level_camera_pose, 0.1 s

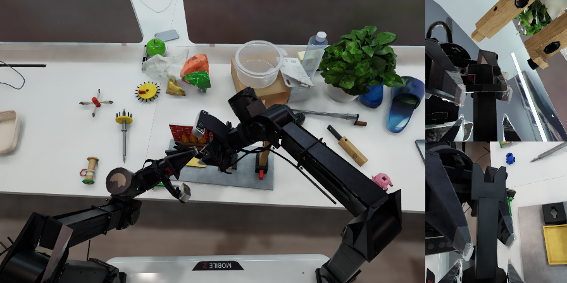R -49 637 306, -76 64 -9, 14 30 94, 34. L -78 626 313, 88 -18 44, -16 76 63, 30. Camera 863, -4 88 48, 100 4 0
R488659327424564491514530594034 L480657328588482544484576563030

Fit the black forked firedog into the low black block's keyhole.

R488659327424564491514530594000 L481657328588483544484576563032
